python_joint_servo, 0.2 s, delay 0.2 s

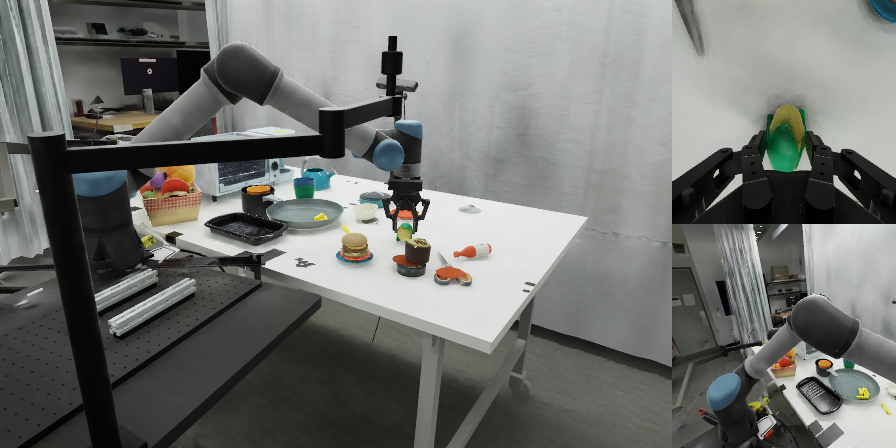R joints -225 -39 70 -121 -90 111, 639 -449 37, 1 -1 -100, -41 91 -1, 43. Camera -576 -1071 524, 77 55 -33, 58 -81 0
arm.servo_j([-3.927, -0.677, 1.215, -2.114, -1.570, 1.931])
arm.gripper.move(0.043)

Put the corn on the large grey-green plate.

arm.servo_j([-3.929, -0.678, 1.223, -2.122, -1.566, 1.928])
arm.gripper.move(0.003)
